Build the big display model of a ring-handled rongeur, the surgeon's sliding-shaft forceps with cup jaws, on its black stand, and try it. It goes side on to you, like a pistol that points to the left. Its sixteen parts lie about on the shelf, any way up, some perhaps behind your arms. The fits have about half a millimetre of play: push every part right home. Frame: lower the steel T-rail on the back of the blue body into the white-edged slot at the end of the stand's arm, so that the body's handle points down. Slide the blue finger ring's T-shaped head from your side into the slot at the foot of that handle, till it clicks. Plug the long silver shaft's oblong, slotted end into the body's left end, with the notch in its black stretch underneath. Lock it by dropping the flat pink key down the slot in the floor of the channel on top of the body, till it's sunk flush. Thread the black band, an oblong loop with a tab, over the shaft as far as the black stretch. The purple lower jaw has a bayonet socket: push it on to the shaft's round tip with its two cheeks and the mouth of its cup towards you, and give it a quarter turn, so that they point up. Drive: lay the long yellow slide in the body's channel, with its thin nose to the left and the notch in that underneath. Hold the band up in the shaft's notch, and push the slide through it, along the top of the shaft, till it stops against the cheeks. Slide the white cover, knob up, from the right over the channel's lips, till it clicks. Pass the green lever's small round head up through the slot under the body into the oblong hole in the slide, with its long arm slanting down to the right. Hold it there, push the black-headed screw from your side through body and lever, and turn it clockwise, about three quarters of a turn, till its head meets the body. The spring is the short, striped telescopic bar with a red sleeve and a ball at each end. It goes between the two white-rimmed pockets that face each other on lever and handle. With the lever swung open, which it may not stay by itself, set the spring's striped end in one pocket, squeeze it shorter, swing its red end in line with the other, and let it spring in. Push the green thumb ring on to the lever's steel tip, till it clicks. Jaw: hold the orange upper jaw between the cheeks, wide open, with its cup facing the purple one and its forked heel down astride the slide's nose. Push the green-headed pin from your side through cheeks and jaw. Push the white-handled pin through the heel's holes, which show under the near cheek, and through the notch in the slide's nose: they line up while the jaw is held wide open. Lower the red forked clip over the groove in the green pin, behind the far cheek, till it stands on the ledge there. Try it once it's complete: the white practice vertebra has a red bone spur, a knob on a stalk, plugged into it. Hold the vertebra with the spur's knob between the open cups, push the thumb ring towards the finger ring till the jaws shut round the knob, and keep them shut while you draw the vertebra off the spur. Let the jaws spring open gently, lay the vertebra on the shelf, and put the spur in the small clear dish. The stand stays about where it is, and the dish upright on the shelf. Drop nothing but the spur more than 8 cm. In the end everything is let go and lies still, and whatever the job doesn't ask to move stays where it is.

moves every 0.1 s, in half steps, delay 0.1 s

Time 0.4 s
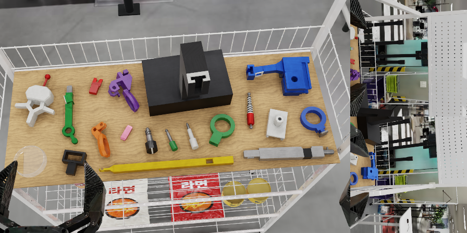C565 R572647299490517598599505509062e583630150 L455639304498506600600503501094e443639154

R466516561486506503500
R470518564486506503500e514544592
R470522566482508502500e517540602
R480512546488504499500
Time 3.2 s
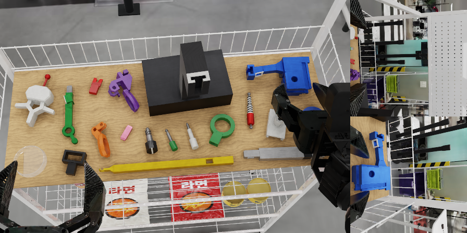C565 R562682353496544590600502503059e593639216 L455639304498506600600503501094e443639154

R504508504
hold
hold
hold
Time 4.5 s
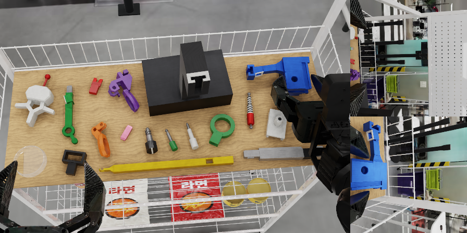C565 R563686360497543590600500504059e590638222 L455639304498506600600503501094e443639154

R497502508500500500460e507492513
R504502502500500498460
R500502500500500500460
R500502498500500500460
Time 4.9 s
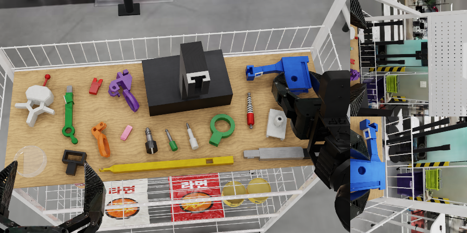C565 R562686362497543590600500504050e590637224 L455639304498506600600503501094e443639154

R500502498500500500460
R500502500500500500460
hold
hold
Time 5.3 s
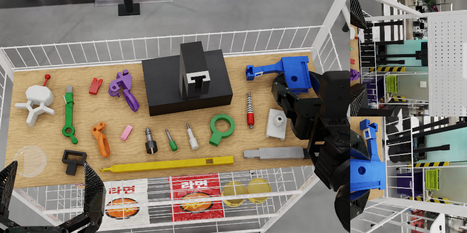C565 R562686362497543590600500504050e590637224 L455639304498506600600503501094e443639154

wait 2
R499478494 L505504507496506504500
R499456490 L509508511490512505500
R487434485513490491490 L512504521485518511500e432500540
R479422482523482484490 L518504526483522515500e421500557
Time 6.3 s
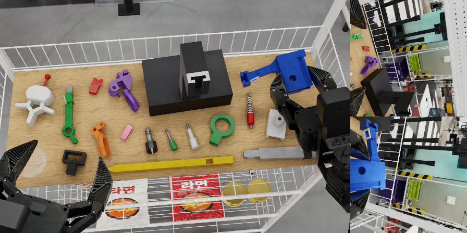C565 R556672355486528595596482519050e601636217 L461645310521530593596513475094e426639171

R462448471528476480490 L523508534478528516500
R462450471526474480490 L521510534478528516500
R462450473526474478490 L521512534477528516500
R464448473528474478490 L521512532477528516500
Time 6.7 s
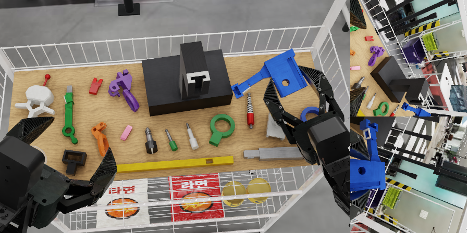C565 R549663349473515595587462531050e607633213 L466648316534548581587517453094e416635192

R462448471528474480490 L523512532477528516500
R464448471528474480490 L527516531477528516500
R464450471528476480490 L535516531476528518500
R466448473528476480490 L540518528476528518500
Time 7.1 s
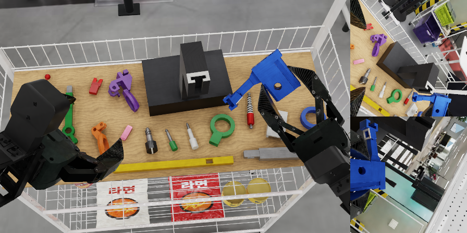C565 R542655342457503590574444537050e613630213 L472651322543565563573516433094e411625213

R464446473528476480490 L548516528476528518500
R466446475528474478490 L550518526476528518500
R464446475526474478490 L558518525478528518500
R468446475526476480490 L560518525478528518500
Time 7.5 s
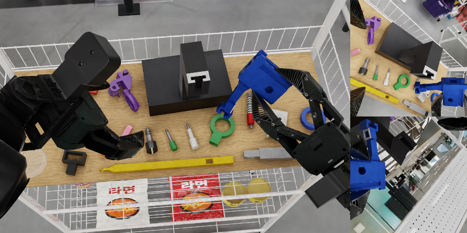C565 R535647336441496581557426537050e617626215 L483655326546579541556510418094e414612234

R477460484517486489490e505494507 L537510515487516511500
R477462486519484490490e501494508 L531510517489514511500
R470456481525480484490 L545518516483522515500
R467450483528476480490 L551512517485522513500
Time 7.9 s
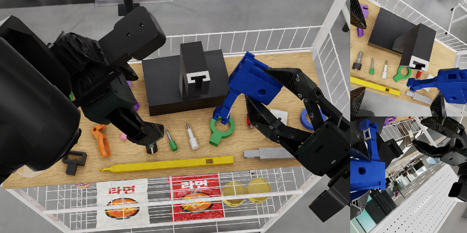C565 R530641332430493571542416533050e619623218 L493658329544587524541504409094e423602246

R467456485526476480490 L526510518489514511500
R467462491528476480490 L507508511493506507500
R464466495528474480490 L501502506
R464468503528474480490 L496500502
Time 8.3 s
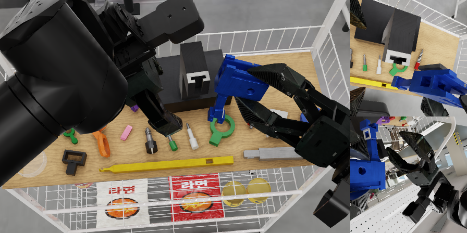C565 R523636328418493556523405523050e619620224 L499659331540591514533500405094e433596254

R465470505526476482490
R479476508517488489490
R481480506515490491490
R476484502515486489490
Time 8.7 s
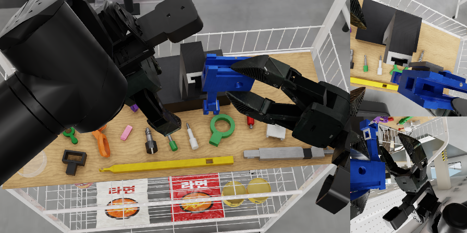C565 R517634328410497544509401511050e616617233 L499659331540591514533500406094e433595254

R476476504517486493490
R486478505512492497490
R492490503506494499490
R492498501504496498490
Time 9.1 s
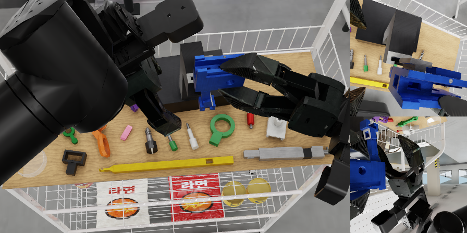C565 R514633328407500537502400504050e613615237 L499659331540591514533500405094e433595254

R492500501504496500490
R490500499506496501490
R494496501
R496488502
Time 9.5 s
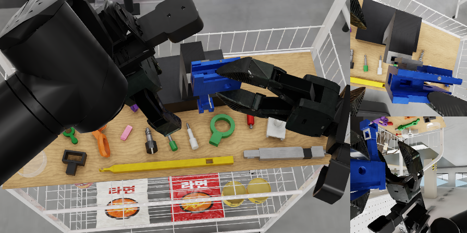C565 R513635328406501534500400502050e612615239 L499659331540591514533500405094e433595254

R496486502
R496486500
R496486500
R496486500
R496488500
R496492502
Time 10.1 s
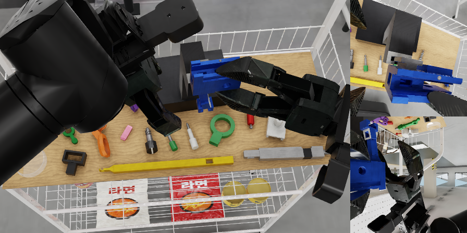C565 R513635328406500534500400501050e612615239 L499659331540591514533500405094e433595254

R498494502
hold
hold
hold
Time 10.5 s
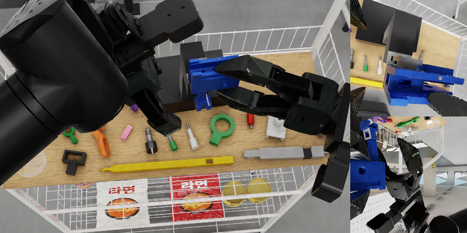C565 R513634329406499534501400501050e611615240 L499659331540591514533500405094e433595254

hold
R502506500
R502512500
R500518500
R498518500
R498512498
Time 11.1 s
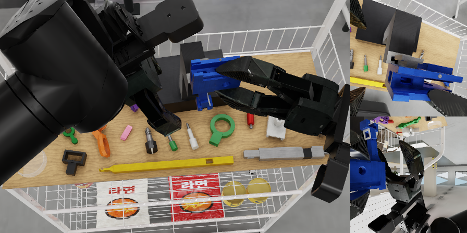C565 R513635329406499534501400500050e611615240 L499659331540591514533500405094e433595254

R498504498
hold
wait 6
R500508500
R500514500
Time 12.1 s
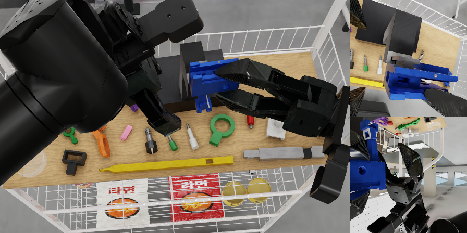C565 R513637329406499534501400501050e610615240 L499659331540591514533500405094e433595254

R500512500
R500512500
R500516500
R500520500
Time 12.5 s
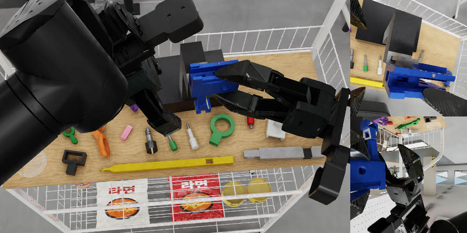C565 R513637329406498534502400500050e610615240 L499659331540591514533500405094e433595254

R500524500
R500524500
R500524500
R500524500
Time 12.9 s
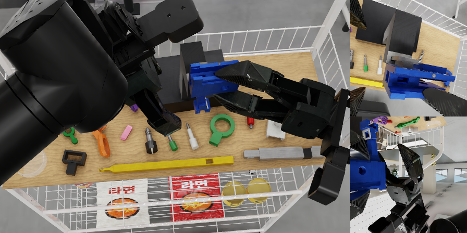C565 R513637329406497534503400500050e609616240 L499659331540591514533500405094e433595254

R500524500499500494490
R500522500499500494490
R500524500
R500524500
R500524500
R500522500
R500522500
R500524500
R500524500
R500522500
R500516500
R500508500
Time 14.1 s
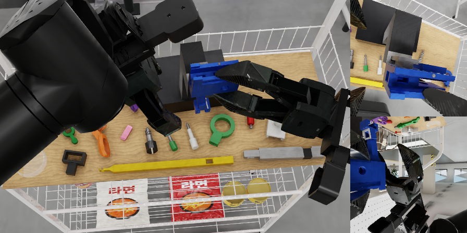C565 R513637329406497533503400500050e609615240 L499659331540591514533500405094e433595254

R500502500
R502494500
R502496500
hold
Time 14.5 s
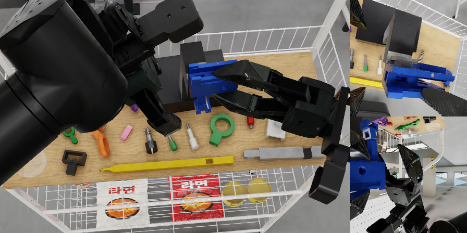C565 R513637329406500534501400501050e610615240 L499659331540591514533500405094e433595254

hold
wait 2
R502498500498500500490
hold
hold
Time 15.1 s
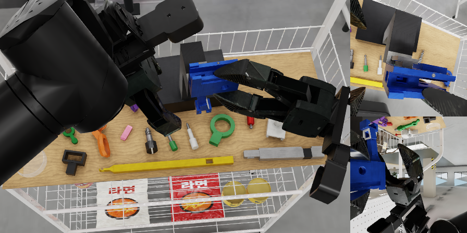C565 R513637329406500534500400501050e610615240 L499659331540591514533500405094e433595254

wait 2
R500500500
R500502502
hold
R500502504
R500502502
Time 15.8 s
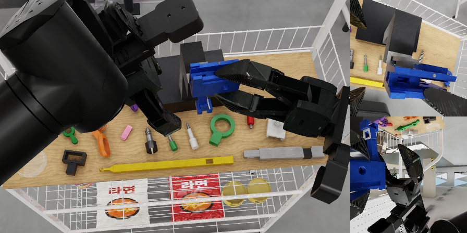C565 R513637329406500534500400502050e610615240 L499659331540591514533500405094e433595254

R500502500
R498504498
R498504496
R498504496
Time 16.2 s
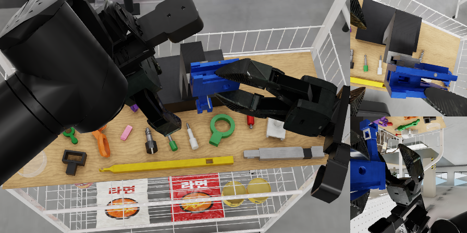C565 R513637329406500534501400501050e610615240 L499659331540591514533500405094e433595254

R498504498
R498504500
R498504502
R498504502
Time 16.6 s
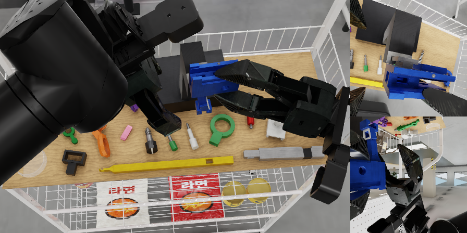C565 R513637329406500534501400501050e610615240 L499659331540591514533500405094e433595254

R498502502
R500500502
R502500502
R502500500
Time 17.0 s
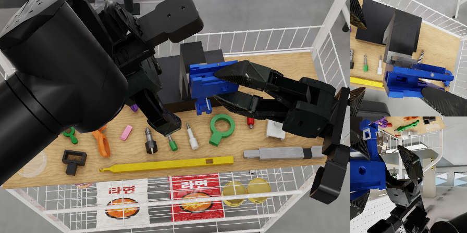C565 R513638329406500534500400502050e610615240 L499659331540591514533500405094e433595254

R502502500
R500502500
R500504498
R498504500
hold
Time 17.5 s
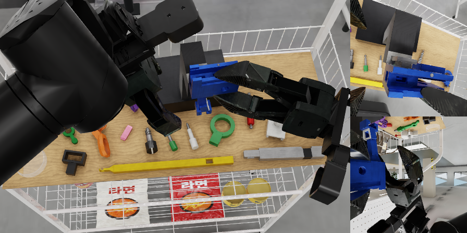C565 R513638329406500534501400501050e610615240 L499659331540591514533500405094e433595254

R498504500
R498504502
R500504502
R500502502
hold
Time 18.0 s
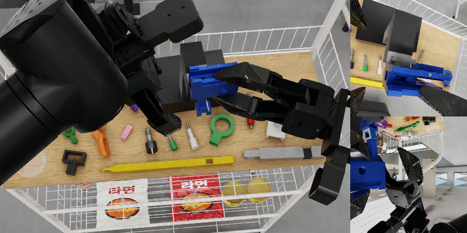C565 R513639329406500534500400502050e610615240 L499659331540591514533500405094e433595254

R502502502
R502502500
R502504500
R500504500
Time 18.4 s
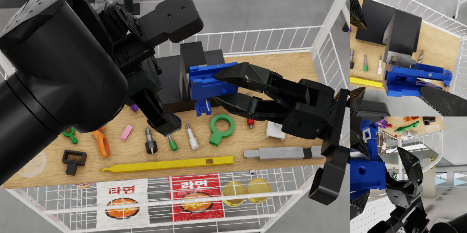C565 R513639329406500533501400501050e610615240 L499659331540591514533500405094e433595254

R500504498
R498506500
R498506500
R498504502
R498504502
